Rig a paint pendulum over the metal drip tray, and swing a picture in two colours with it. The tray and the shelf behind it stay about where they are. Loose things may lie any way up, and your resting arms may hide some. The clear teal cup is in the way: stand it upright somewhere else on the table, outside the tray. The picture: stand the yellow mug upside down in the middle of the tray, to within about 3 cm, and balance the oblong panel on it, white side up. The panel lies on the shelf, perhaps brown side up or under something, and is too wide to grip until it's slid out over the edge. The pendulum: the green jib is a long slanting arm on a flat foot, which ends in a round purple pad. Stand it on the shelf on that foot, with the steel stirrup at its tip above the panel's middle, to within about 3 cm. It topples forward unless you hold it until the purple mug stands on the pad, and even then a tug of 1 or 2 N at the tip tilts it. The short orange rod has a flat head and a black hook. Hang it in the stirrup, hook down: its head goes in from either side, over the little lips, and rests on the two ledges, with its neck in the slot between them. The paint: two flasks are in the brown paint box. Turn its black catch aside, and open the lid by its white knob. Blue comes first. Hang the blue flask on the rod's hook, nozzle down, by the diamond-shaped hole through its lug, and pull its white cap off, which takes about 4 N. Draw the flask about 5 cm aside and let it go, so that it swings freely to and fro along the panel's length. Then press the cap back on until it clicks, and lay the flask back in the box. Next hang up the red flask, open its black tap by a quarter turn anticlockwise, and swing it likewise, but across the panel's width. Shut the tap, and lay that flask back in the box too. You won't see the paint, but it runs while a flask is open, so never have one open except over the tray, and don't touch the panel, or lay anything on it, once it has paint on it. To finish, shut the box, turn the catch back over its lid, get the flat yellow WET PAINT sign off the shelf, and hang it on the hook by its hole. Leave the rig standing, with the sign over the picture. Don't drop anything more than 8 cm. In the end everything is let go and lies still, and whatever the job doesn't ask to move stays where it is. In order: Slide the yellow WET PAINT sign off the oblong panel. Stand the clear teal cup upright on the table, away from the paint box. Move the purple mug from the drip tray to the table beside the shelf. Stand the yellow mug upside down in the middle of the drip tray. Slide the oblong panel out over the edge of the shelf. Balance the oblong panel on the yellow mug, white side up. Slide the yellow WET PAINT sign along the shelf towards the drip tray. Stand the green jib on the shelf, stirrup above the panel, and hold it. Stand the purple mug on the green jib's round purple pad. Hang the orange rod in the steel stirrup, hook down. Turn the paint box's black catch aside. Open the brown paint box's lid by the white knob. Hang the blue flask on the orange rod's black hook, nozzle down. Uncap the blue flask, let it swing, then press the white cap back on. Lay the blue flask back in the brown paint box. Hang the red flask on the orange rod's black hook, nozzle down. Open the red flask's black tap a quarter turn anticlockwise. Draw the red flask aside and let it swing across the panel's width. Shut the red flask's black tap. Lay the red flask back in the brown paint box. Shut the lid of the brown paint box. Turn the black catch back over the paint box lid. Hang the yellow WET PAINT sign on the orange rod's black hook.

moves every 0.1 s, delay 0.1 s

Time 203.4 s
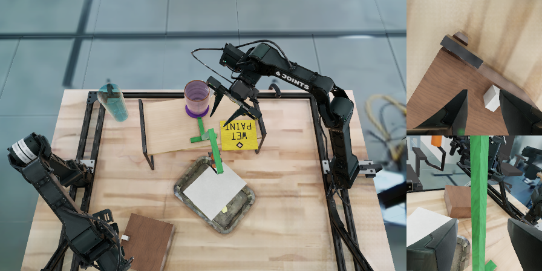C565 R501696349441528424420472552044 L426744269500600501472499596027

L505500507500522499500
L504500507500521499500
L503501506501520500500
L504500505500518500500
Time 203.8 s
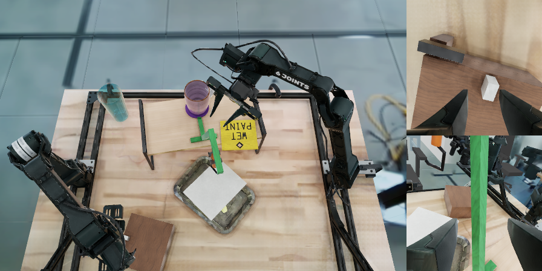C565 R501696349441528424420472552044 L428744272500600501498499600027

L503500505500515500500
L502501505500513499500
L502500503501511499500
L502500503501508500500
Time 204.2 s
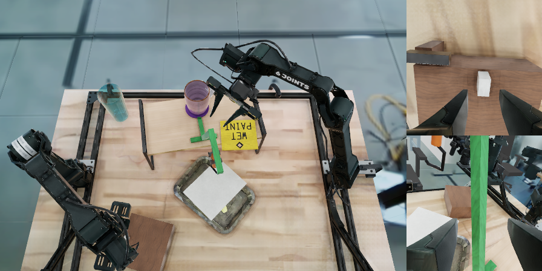C565 R501696349441528424420472552044 L429744273499600501520500598027

L501500501500504500500
hold
hold
hold
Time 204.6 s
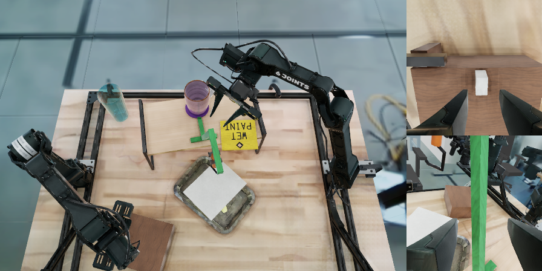C565 R501696349441528424420472552044 L429744274499600501524499597027

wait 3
L500503500500501500508
L500506501500500500508
L500510500500500500505
L500512499
L500514500
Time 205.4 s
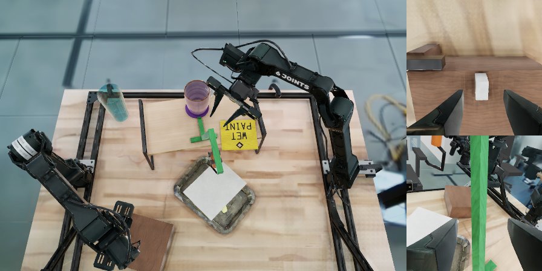C565 R501696349441528424420472552044 L429747274499600501524499597035

L500515500
L500511500
L501504500500500500495
L500501500500500500495
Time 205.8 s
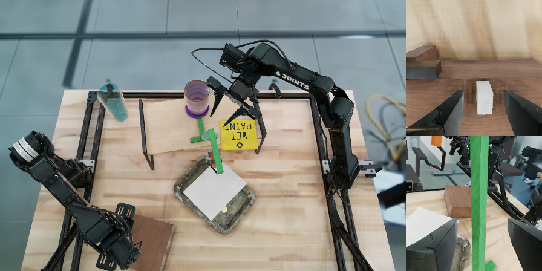C565 R501696349441528424420472552044 L429751274500600501524499597033

L500500499500500500494
L500500499500500500494
L500500500500500500494
L500500500500500500494
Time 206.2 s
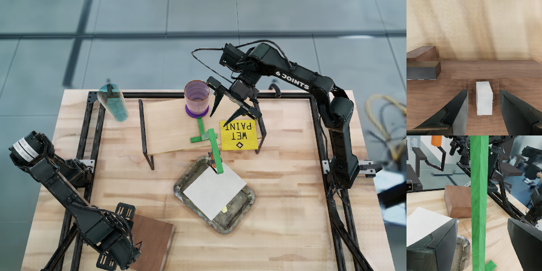C565 R501696349441528424420472552044 L429751274499600501524499597025

L500500500500500500494
L500500500500500500494
L500500500500500500494
L500500500500500500494
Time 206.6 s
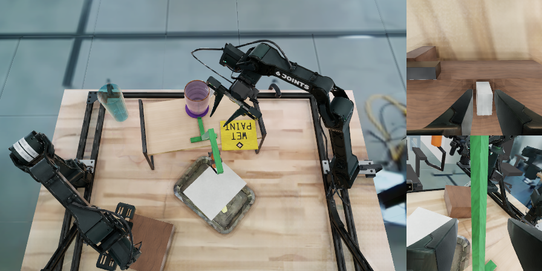C565 R501696349441528424420472552044 L429751274499600501524499597017

L500500500500500500494
L500500500500500500494
L500500500500500500495
hold
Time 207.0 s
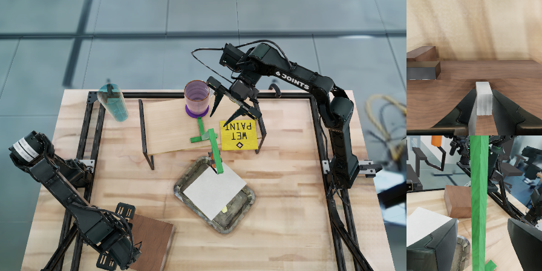C565 R501696349441528424420472552044 L429751274499600501524499597012

hold
L502496499500500500507
L504493499
L506489498499500498500
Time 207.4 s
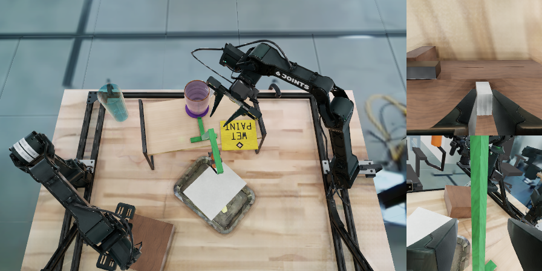C565 R501696349441528424420472552044 L430750274499600502524499597012

L507487498
L508486498499500498500
L507488498
L508489498500500498500
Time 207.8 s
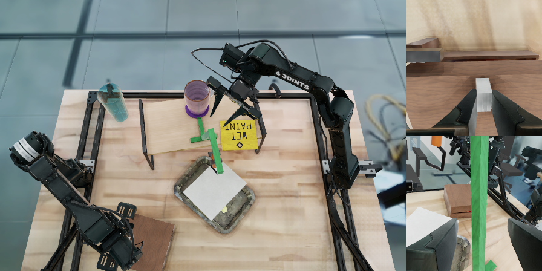C565 R501696349441528424420472552044 L432746273501600500524500597012

L509489498
L510488498499500498500
L510488498
L510487498499500498500
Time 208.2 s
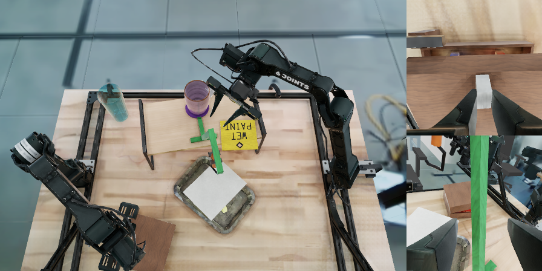C565 R501696349441528424420472552044 L435742272502600500524500597012

L507492499
L508493498
L510492497500500498500
L512490497
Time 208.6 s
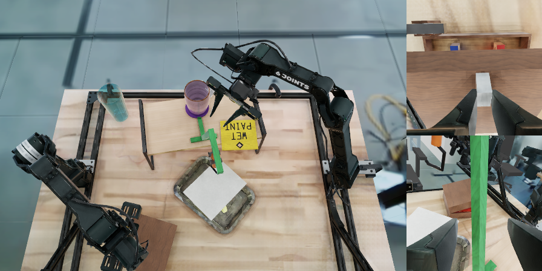C565 R501696349441528424420472552044 L439738271504600499524500597012

L512490497500500498500
L513489497499500498500
L508493498
L509494498499500498500
